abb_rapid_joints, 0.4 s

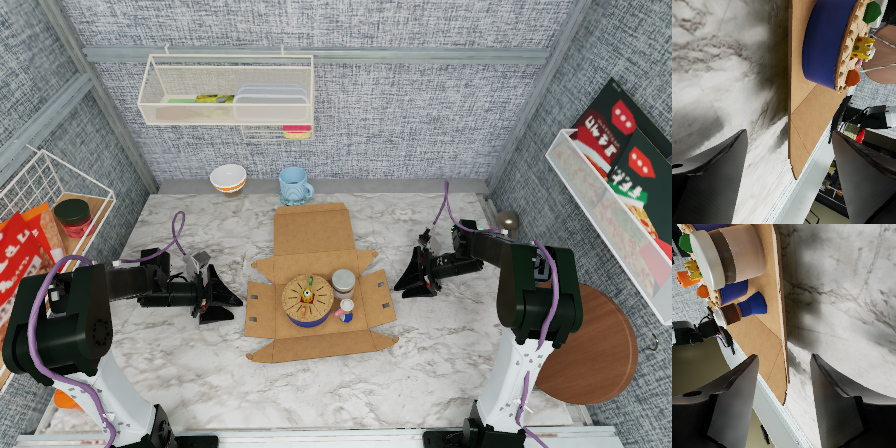R joints -7 118 73 -44 -55 -3, 345 -205 60, 11 81 -57, 1 -57 -82, 43. L joints 12 107 51 -27 60 -4, 298 222 56, 26 -83 -49, 6 -49 87, 69. Camera -76 -17 806, 65 -2 -76, -2 -100 1
T_ROB_R: MoveAbsJ [-6.5,117.6,73.3,-44.0,-55.2,-2.6], vmax, fine, tool0;
T_ROB_R: g_MoveTo 42.7;
T_ROB_L: MoveAbsJ [12.2,106.6,51.5,-27.1,60.4,-4.4], vmax, fine, tool0;
T_ROB_L: g_MoveTo 69.1;

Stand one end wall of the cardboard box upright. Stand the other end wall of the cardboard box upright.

T_ROB_R: MoveAbsJ [-7.5,122.3,75.5,-47.6,-61.3,-9.6], vmax, fine, tool0;
T_ROB_R: g_MoveTo 42.9;
T_ROB_L: g_MoveTo 68.9;
